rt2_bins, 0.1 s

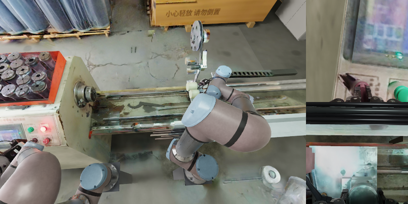R 449 -429 247, 0 0 -100, 0 100 0, 46. L 196 669 331, 70 -1 -71, 71 13 70, 10. Camera -48 -7 1149, 49 -3 -87, -7 -100 0

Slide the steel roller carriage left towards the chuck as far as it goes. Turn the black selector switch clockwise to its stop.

0 128 128 128 128 128 128 238 128 128 128 128 128 128 226
